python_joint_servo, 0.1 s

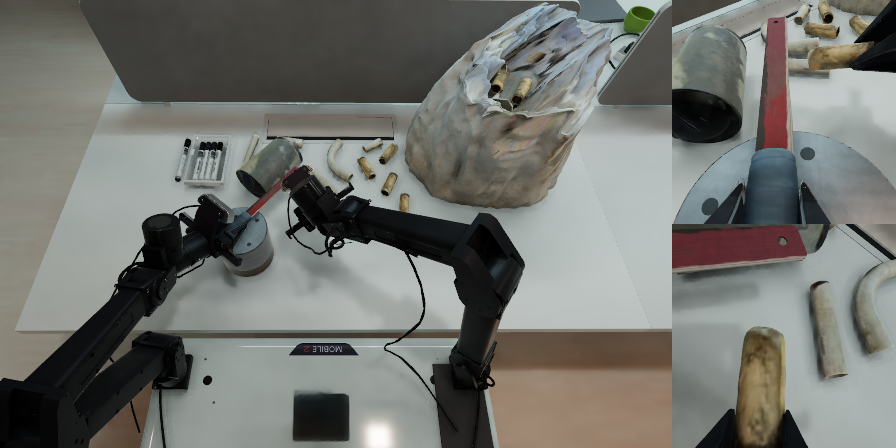R joints 53 102 73 -19 25 3, 345 20 110, 67 21 -71, 53 -80 26, 23. L joints -10 49 21 3 25 16, 280 182 134, 72 -56 -41, -63 -78 -4, 26. Camera -158 -18 879, 51 -1 -86, 0 -100 1
right.servo_j([0.918, 1.783, 1.266, -0.333, 0.430, 0.052])
right.gripper.move(0.023)
left.servo_j([-0.168, 0.851, 0.359, 0.044, 0.441, 0.276])
left.gripper.move(0.026)

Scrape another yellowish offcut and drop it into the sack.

right.servo_j([0.922, 1.942, 1.628, -0.719, 0.297, -0.258])
right.gripper.move(0.000)
left.servo_j([-0.171, 0.850, 0.345, 0.014, 0.454, 0.275])
left.gripper.move(0.000)
